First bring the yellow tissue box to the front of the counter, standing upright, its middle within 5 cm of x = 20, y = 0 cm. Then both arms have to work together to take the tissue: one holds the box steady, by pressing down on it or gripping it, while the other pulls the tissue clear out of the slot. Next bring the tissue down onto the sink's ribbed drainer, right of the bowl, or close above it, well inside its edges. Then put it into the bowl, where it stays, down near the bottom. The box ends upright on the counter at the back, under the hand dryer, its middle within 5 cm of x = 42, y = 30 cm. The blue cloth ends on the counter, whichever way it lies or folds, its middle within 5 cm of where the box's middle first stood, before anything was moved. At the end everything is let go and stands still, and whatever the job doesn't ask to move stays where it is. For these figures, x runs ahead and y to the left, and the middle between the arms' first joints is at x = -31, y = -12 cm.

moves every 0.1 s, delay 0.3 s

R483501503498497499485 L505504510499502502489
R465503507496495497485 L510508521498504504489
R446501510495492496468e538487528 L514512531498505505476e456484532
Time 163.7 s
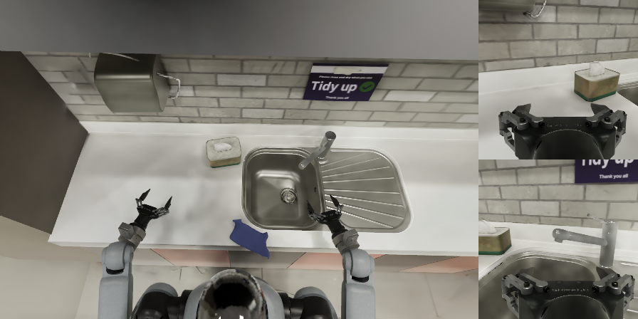C562 R586761344474527593597502526102e599766189 L420759349530526592595500469102e398766194

R437501511494490496476e546483540 L516515535498506505481e450477538
R434505513493489495464 L518518536497507506472
R436504518494490495475 L517517537496507506480
R440506526494490495466e553461588 L517516537496507506472e461472553
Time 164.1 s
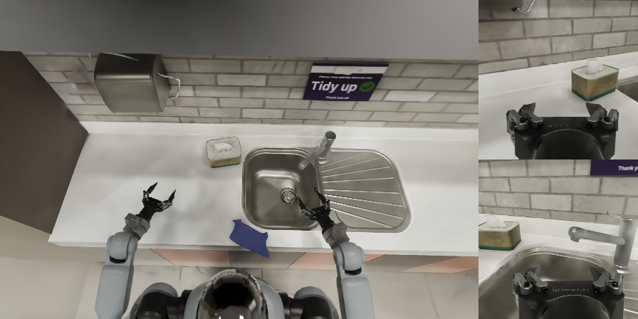C562 R572762348470534589595501532077e608764197 L425761358534529589593505463083e387763204

R446510533494490494478e539461597 L515516538497506507481e462465553
R456512543494492494479 L514517536497506507472
R459511549495493496489 L514516535497506506481
R462511555496493496487e492480587 L512514533498505505472e489483547
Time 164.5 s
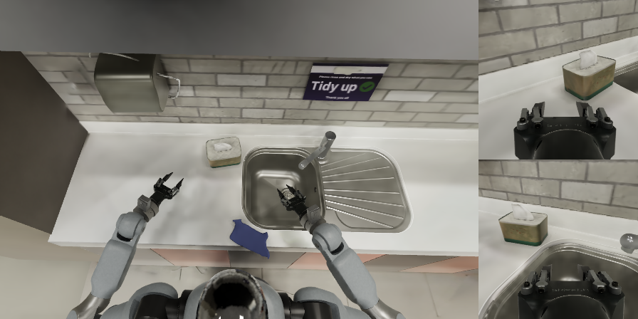C562 R547765357460544580590500544038e627754225 L434767372541536584588511453051e373755224

R466512558496494496492e486478580 L512513530498504505481e495488543
R471512559496495496489 L511513529497504505484
R472512559496495497493 L513512530497505505493
R473513559497496497492 L515511530498504504494
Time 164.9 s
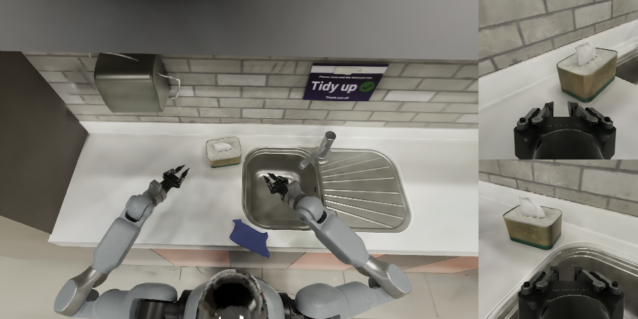C562 R531770376455553572584499554019e629746260 L442772385545542579582517445020e367748245

R474514561497497497495 L516510530498504504500e511504538
R476513552496497497491e466482549 L516510526498504504493e509498535
R481510547497497497494e468479541 L511508525498503504500
R492505528 L507507513
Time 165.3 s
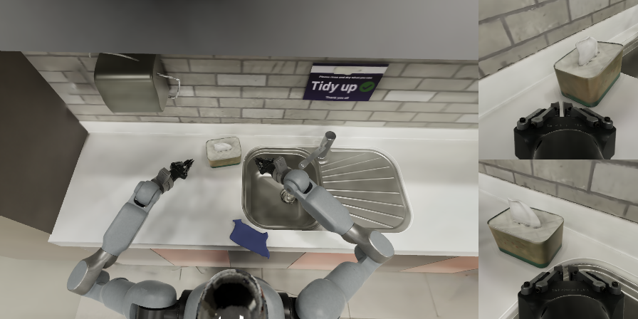C562 R519776399451558565580500560008e620740285 L449776397547547575577521439006e371750260

R500502512 L501502505
R502501502 L498502501
L499502501
L499501500
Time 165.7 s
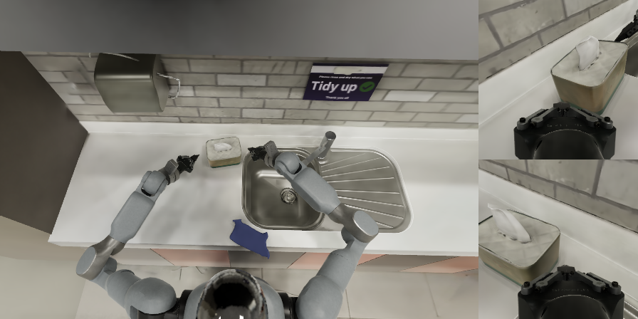C562 R513779413451562561578500563000e610735299 L454779404548550572573522436000e374750270

hold
hold
R489504498 L511504503
R478508496 L522508507
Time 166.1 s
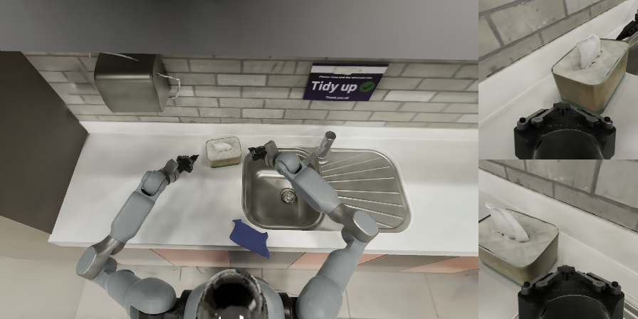C562 R513779413451562561578500563000e610735299 L453779404548550572574522436000e375751270

R474509494 L523508506
R479506494e494490509 L515504504e503498509
R485502496e497483509 L511501504e499493508
R487500497 L512500503
R490499498 L507500502
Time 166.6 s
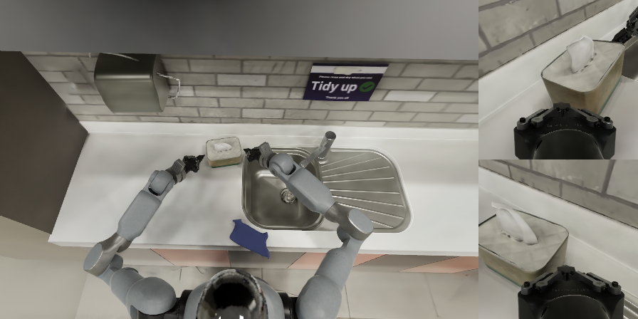C562 R507781413451562562578500562000e607736301 L461782405548550572573522436000e378754273

R493500497e499496502 L504500500
R494500496 L504500499
R494500496 L504500499
R494500496 L505500498
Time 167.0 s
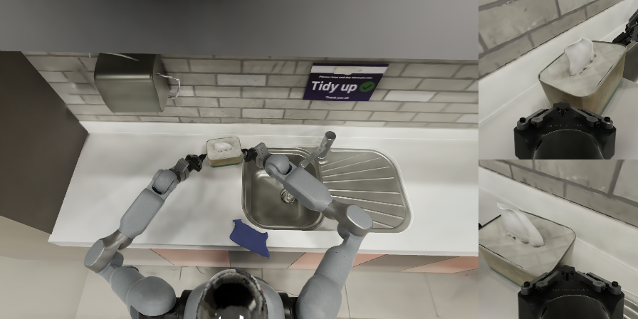C562 R504782413452562562579499562000e606733303 L463782407547551573574523437000e379752276

R494500496 L505500498
R495499496 L505499498
R495499496 L504499499
R492499482500499502500 L502499490500503499500
R488498468501498503500 L499498480500506499500
R484498455502497503500 L496497472500509500500
R484498450502496503500e519495486 L495496470501509500500
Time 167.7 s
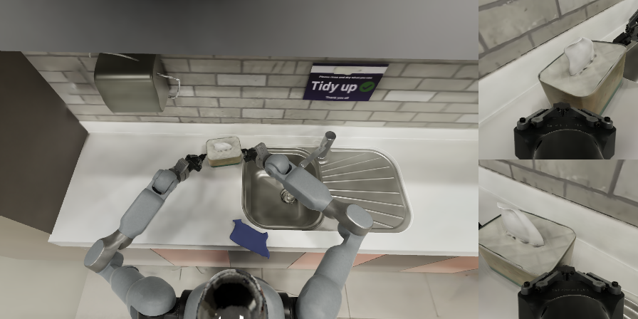C562 R504782412452562563579499561000e607732303 L462782406547551572574523436000e378752275

R483497447502496504500e519492486 L495496469501509499500e479473479
R485497448503496503500 L498496468500510499500e481472480
R484497448503496503500 L497497468500510500500
R484500448502496503500 L498497468500510499500
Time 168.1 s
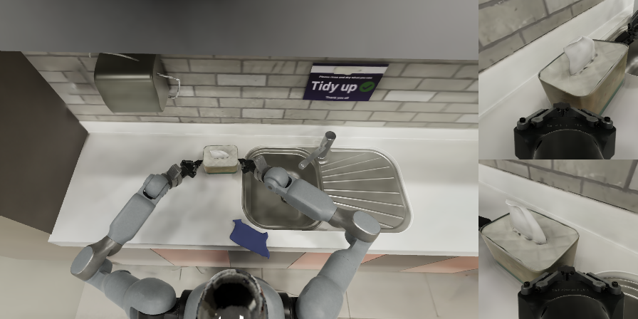C562 R500782397449558564578499563000e613733297 L458782397554551567567523429000e371745268

R483499448502497503500 L499498467500510499500
R483499448502497503500 L499497467500510499500
R484500452502496503500 L500498470500510499500
R486500457502497503500 L502499472500509499500
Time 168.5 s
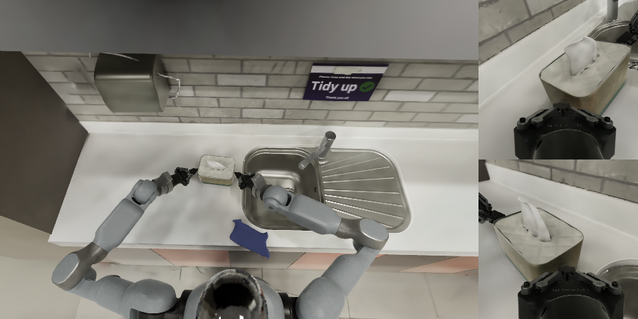C562 R496782379446554564576499565000e618734291 L454782385562551560558523422000e364735260

R490499474501498502500 L505498482500506499500
R493499488 L507498491500503499500
R498498499 L509498494
R498498500 L509498494
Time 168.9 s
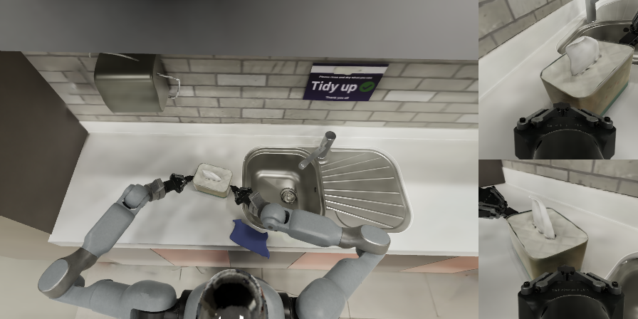C562 R491782363443551564574499567000e620737287 L451782376567551554549523416000e361728255

R498498500 L509498494
R498498499 L509498494
R498498499 L509498494
R498498500 L509498494
R505498497 L503498496
R511498495 L496498499
R513492494501497501514 L490494502499500499500
R514488496501495500508 L484491506498497500500
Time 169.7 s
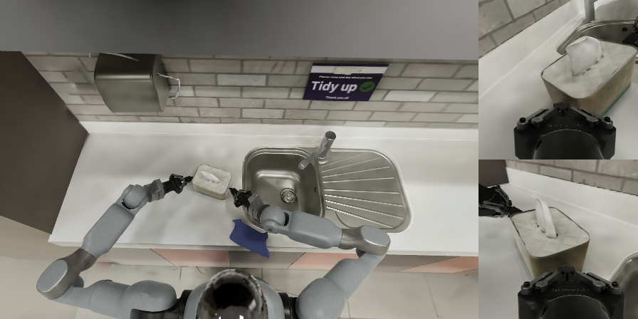C562 R490782361442551564574499568000e621737286 L451782375568551553549523416000e361727254

R511474502501489500520 L489477505496494499500
R505463504502483501514 L494466504494491498500
R501463514503482501528 L506465500492490498500
R495472517502482500521 L513472497490488498500
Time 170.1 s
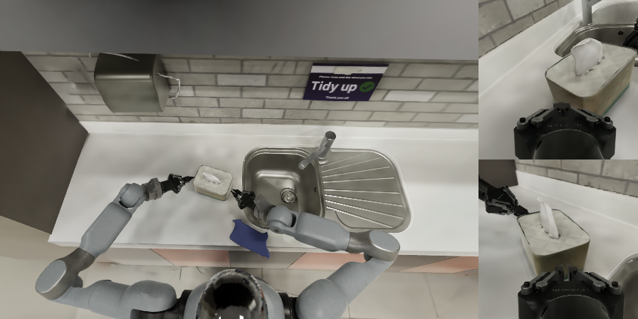C562 R492779356435550558567501574009e625733282 L449780375569551552549519415000e360726254

R487483521502485500527 L521486494490489497500
R482490522502487501517 L525497493491490497500
R489498515501493500510 L516502495495495499500
R500501512 L506498498
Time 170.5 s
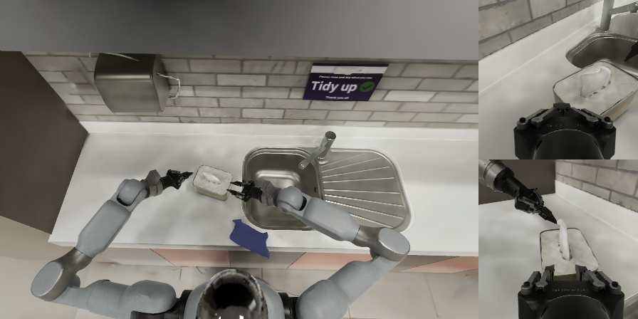C562 R489766358421548538544501590038e627725283 L451769375562557555563505423000e360724254

R503501505 L497498502
R502501503 L497498502
R502501503 L497499501
R502501503 L497499501
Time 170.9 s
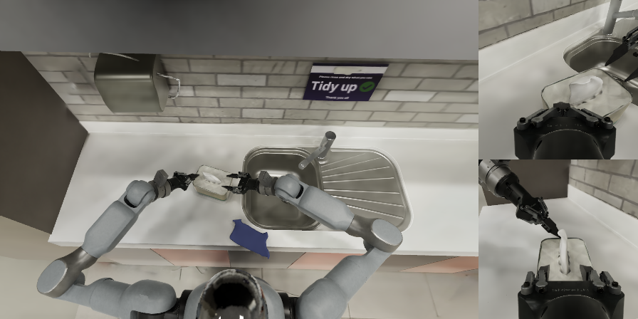C562 R485764362417547531535501594051e623724289 L457770372560559554568499427000e361727256

R502501503 L497499501
R502501502
hold
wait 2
R488502504500496500500 L501504496500496500500
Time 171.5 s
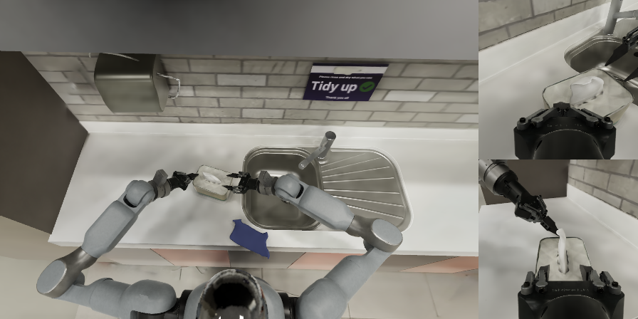C562 R486764362417547531535500594051e622724290 L456769373559559555568500427000e361727256

R477505507500493500500 L502508492500492500500
R471504509500495501500 L506510490500496500500
R474504509 L506508493
R474503507 L501508498e499493500
R474504506 L501509499e499492501
R484503503500499500460 L500507499
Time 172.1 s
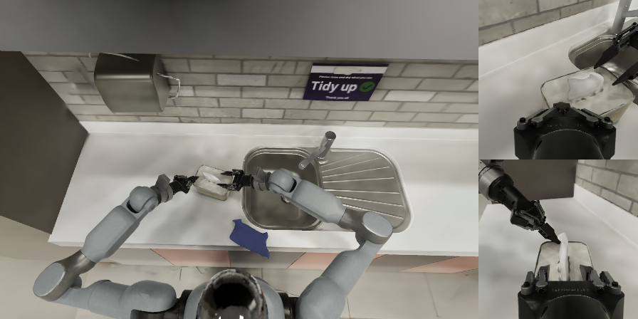C562 R478766365416547526529500596051e616725296 L457772371555559559573500432000e360725254

R494502500500499500460 L500506498
R500502500500500500460 L499506498
R500501499499500500478 L499506498
R500500500499500500490 L499506498
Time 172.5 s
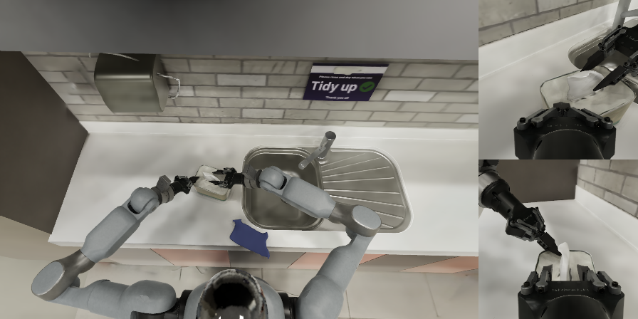C562 R470767368415547526529499596032e610726302 L457773371556558560573501431000e360723254

R500500500500500500490 L499506498
R500500500500500500490 L499505498
L499505498
L499505498
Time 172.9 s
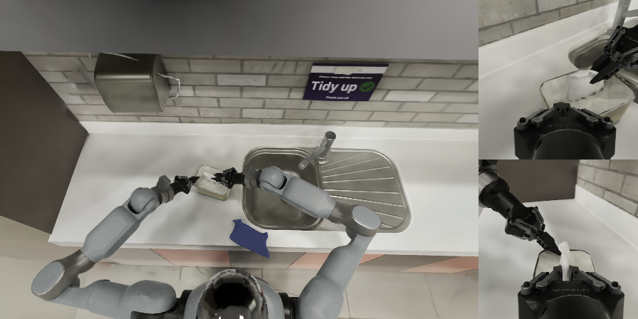C562 R470767368415547526529500596011e610726302 L457773371556558560573501431000e360723254

L499505498
L499505498
L499505498
L499505498
L499505498
L499505498
R500487500 L499505498
R500473500 L499505498
R499455500 L499505498
R499446500 L499505498
R513447499501502500490 L499505498
R528451497501505500490e523470483 L499505498
R549473495501510500490e539477465 L499505498e499493501
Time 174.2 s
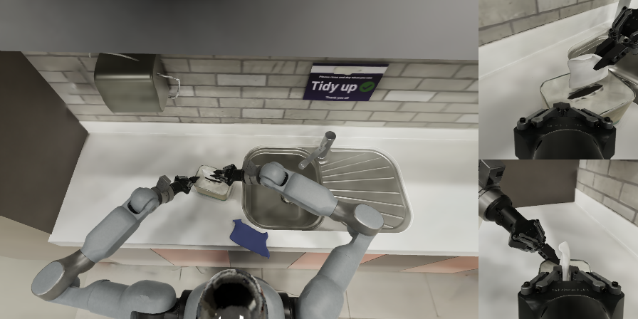C562 R470756368416548525529501596011e612722301 L457773371556558560573501431000e360723254

R562494492502512499490 L499505498e499492501
R568510488500512499490 L498505498
R567510488499512500490 L499505498
R567509489499512500490 L499505498
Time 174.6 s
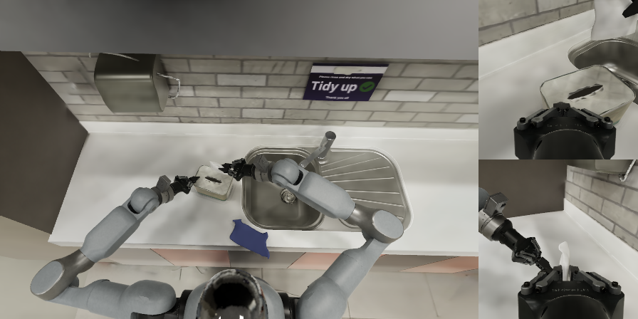C562 R484741367419547534539500592011e621713293 L457773371556558560573501431000e360722254

R567508489500513500490 L499505498
R567509489500513500490 L499492498498498500500
R566510489500513500490 L500480497
R567510490500513499490 L510477494497492497515
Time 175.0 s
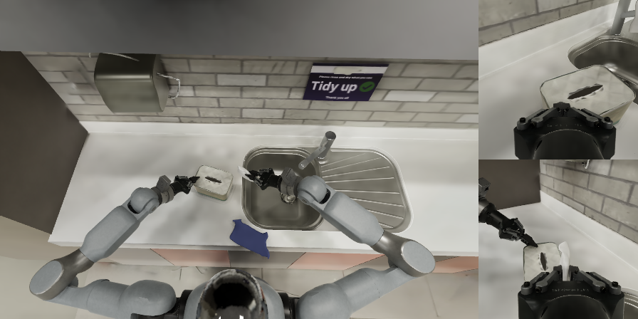C562 R512745362427548548554500584011e635713268 L457773371556558560573501431000e359721254

R567511489499513499490 L519480491495485493515
R567511490499513500490 L529491482493483492531
R568511491499513500490 L532496481493481491522e505513517
R569513493500513499490 L534497480492480490532e509519525
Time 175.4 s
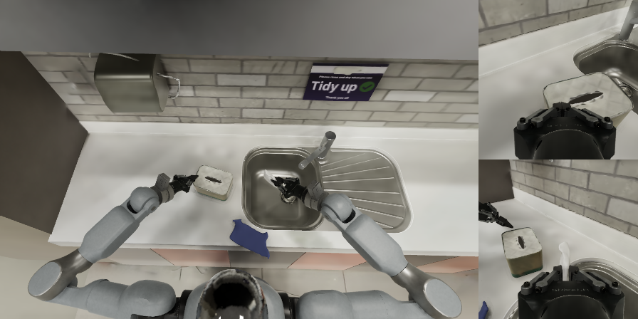C562 R539749358437549560569500572011e641710241 L457767370550560562580495440006e360721255

R569514495500513499490 L533498479492480491522
R569517498499514500490e492479464 L533497480492481490532
R569518500500514500490e492477473 L534497479491481490522
R569522502500513499490 L532497481492480490532
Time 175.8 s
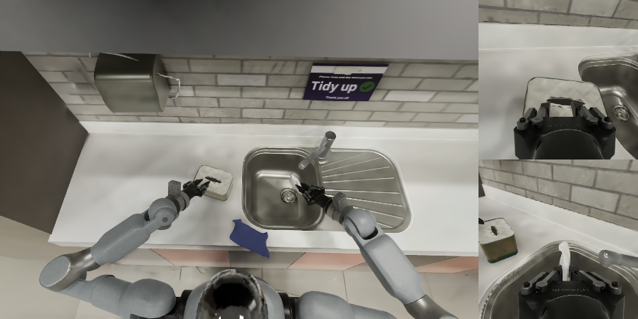C562 R566753354449549571581500559011e640706219 L467767363537563569593478470042e363728263

R569524504499513500490 L533498481492480490522
R568527509500513500490 L528506484492482491529
R566528512500513500490 L525512488494485492519e513458547
R564532514500513500490e504496514 L511524495496491496512
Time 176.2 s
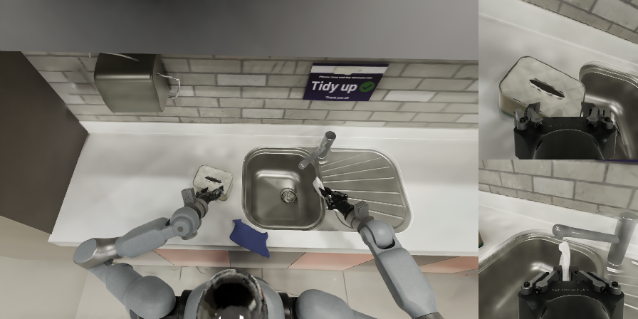C562 R592760353463549579590499543011e637700209 L478767356523568569593464504078e375741280

R561532517501512501490e506499521 L505532501498496499500
R560535517500511500490 L500537503499497500500
R560534518500511500490 L501535503e498502496
R546529514500508500490 L500521501e496493499
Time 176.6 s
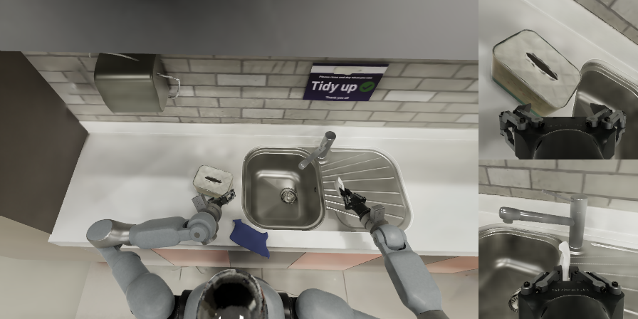C562 R618771358477547585596500527011e637699211 L485773352517571568587457523101e382736294

R534526509500506500490 L498506502
R523523507500503500490 L500498502
R518524505
R515523505 Le497487503
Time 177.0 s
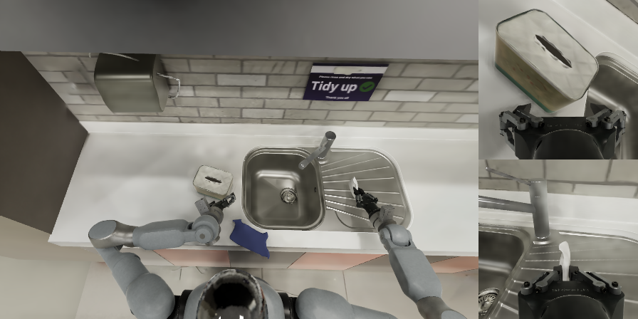C562 R639782363488547587599500514011e640702220 L485785352516572567587457525101e382737293

R514525504 Le497485505
R509516502
R504506500
hold
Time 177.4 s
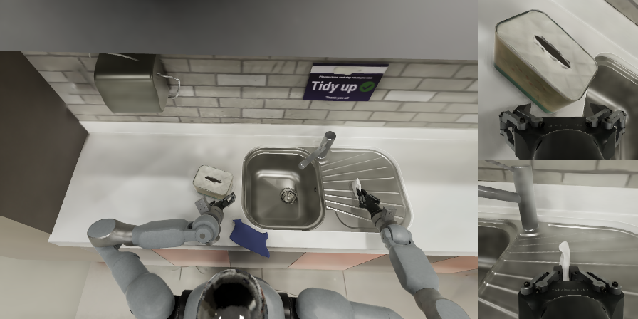C562 R646791365489547588599500513011e641705225 L485784353516572568587457525101e382735294

hold
hold
hold
hold
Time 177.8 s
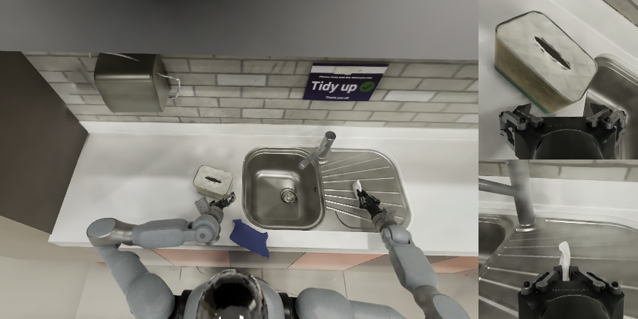C562 R647794365489547587599500512011e641706227 L485784353516572568587457525101e382734294

hold
hold
R490486495 L497500506500501500500
R480473490 L494500512500502500500
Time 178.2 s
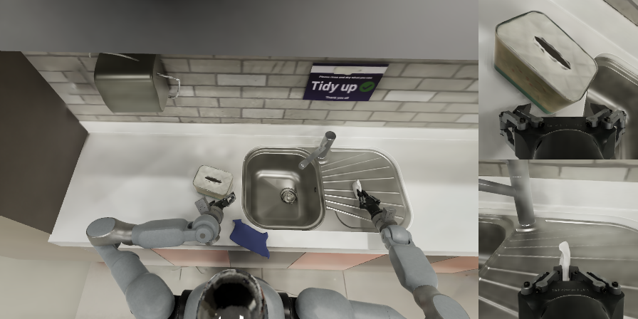C562 R647794365489547587599500512011e641706227 L485784353516572568587457525101e381733294

R465461487 L487499517
R454457485499498500490 L484499518
R439470487497495499490 L475499523500499500500
R433483491496494498490 L467499526500497500500e484487482
R426496492494493499490 L462499529500495500500
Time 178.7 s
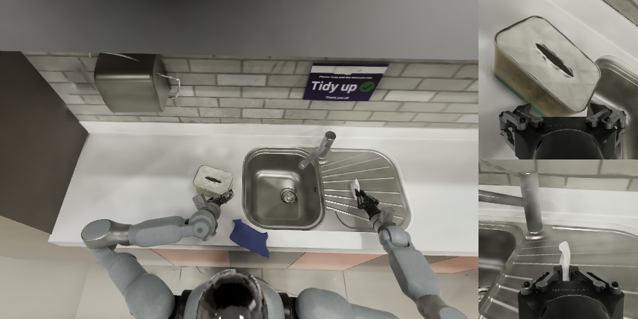C562 R639784361490548587599500512011e640702220 L482785357518572567587457523101e378731291

R427499494494492499490e502499511 L464499528500496500500
R427501495493492498490e504503518 L463499528501496500500
R427505494492492498490 L463498528501496500500
R426503494493492499490 L464500527500496501500
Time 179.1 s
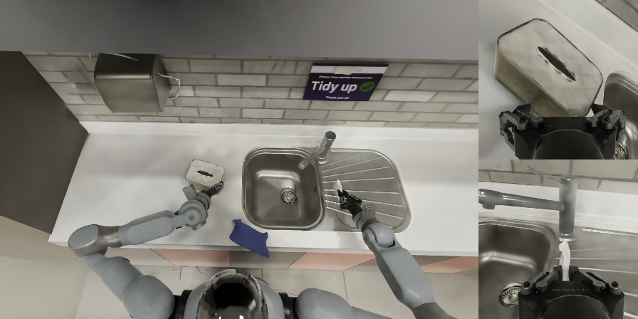C562 R614778359486555582598499518011e639700216 L471785367516572567586456526101e372727285

R427503494494492499490 L463499528500496501500
R428506497494491498490 L463499528500496500500e496502490
R429511498494491498490 L462499528500496500500e497504491
R434521503494492499490 L462500527500496500500
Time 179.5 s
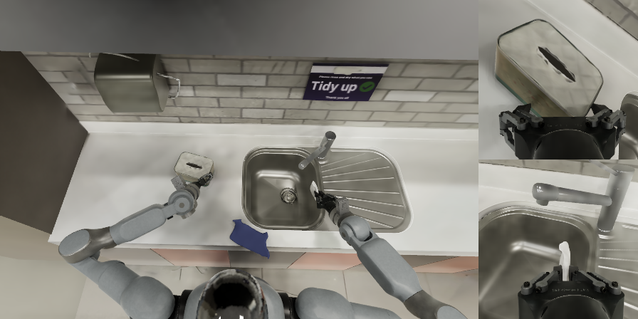C562 R587781357480564574596499527011e641705225 L457785378513572568585457530101e369725280

R438531506493492499490 L462500527500495500500
R452545511494493498490 L462500527500495500500
R462554515495494498490e482542546 L463499528501496500500
R474562517494496497490e480539539 L461498528501496500500
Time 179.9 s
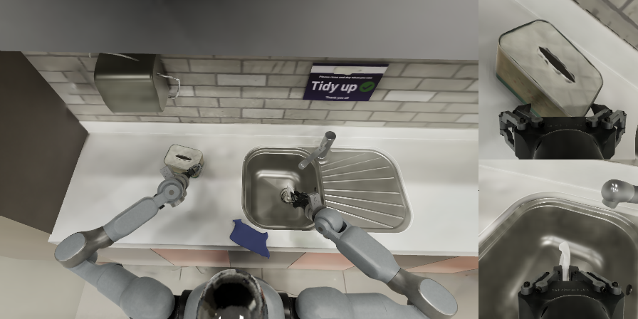C562 R561787359474571565593499538011e641717244 L444785389510572568583457534101e367725277

R478563519495496498490 L461499527500496501500
R485556517496497498490 L461499528500496501500e503506504
R489550513496498498490 L464499528500496500500e505508506
R492538511 L465500527500496499500
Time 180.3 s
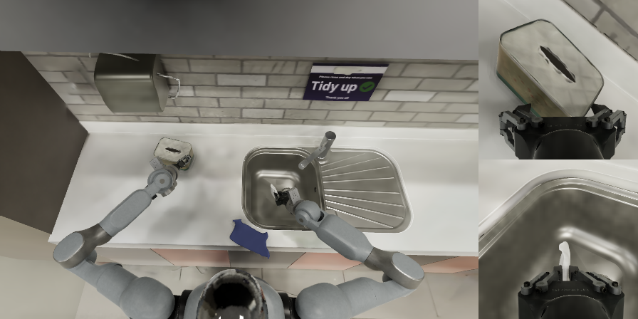C562 R546808366471576558589500545011e635732262 L430785400506572569582456538101e367724277

R494531508e489505517 L464500526500496500500
R496528506e491501515 L477499516
R496526507 L492499506
R498515505 L502500501
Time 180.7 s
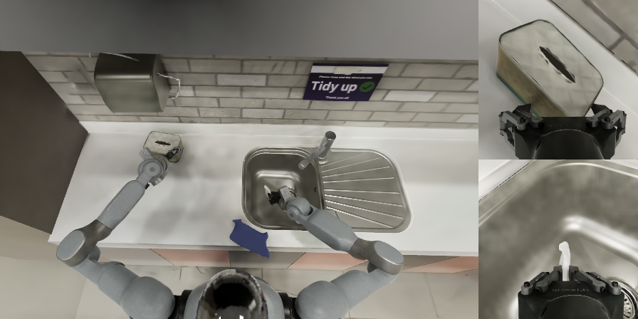C562 R541825371470578555588500548011e628740272 L416785411503572569580456542101e369726279

R500506501 L503499501
R500502499 L503499501
L502499501
L501500500
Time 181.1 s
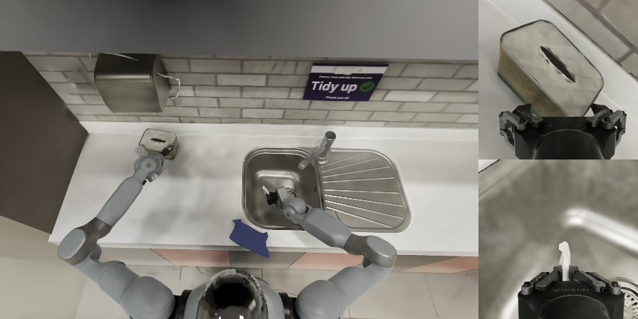C562 R540833373471579554588500548011e625741276 L412785414501572569579457544101e369726280

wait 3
R500500500500500500532
R501499500500500500532
R501498500500500500526 L505497489
R500498500500500500509e501490505 L509495478
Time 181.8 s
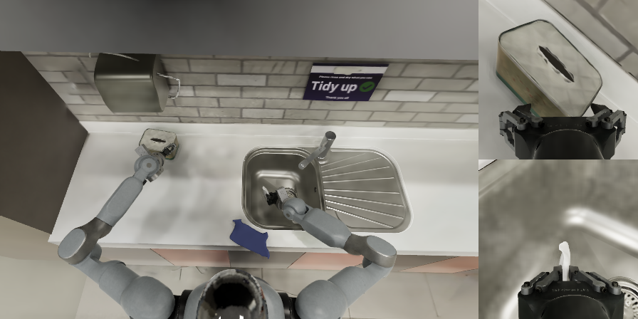C562 R540833373471579554588500548013e625741276 L412784414502572569579457543101e369726280

R502484497e506483502 L510493471
R505470494 L510492470500502501500
R504457490501497501500 L505487466502505504500
R500452485502495502500 L500484462503507507500
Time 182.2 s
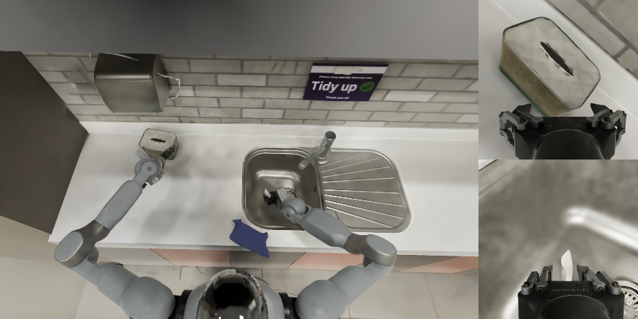C562 R540833372470579554588500548041e626739276 L414783409501572569579457543101e367725276

R496446479503490502510 L493476454504512511500
R491443473503486503510 L490471447505516514500
R491441472503486504514 L488474451505514514500
R492442471504486504509 L494480457504512511500
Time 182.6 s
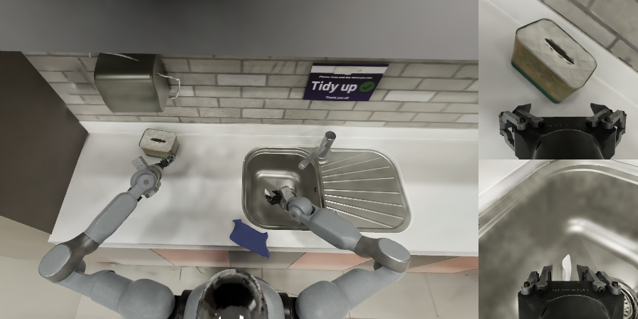C562 R541817367467578553585501553042e631731271 L413777395501569572585461536101e362719264

R489447465504485503513 L500491475501507505500
R488453460504485503509 L500499491
R483463452504485504517 L502501499
R482471448504485504513
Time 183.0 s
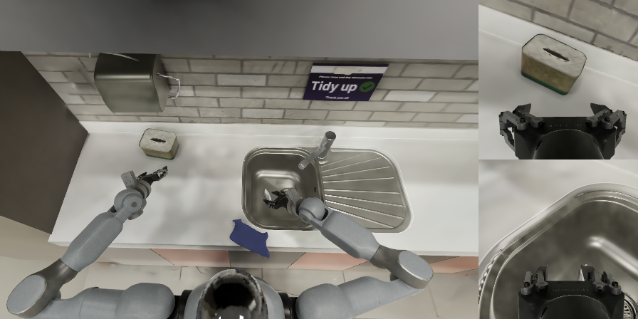C562 R536795355452574547572502569057e638721260 L407766378503564577595475517101e357708244

R480483442503486503519
R480491441502487503513
R477497438501487503518
R478500439501488503512
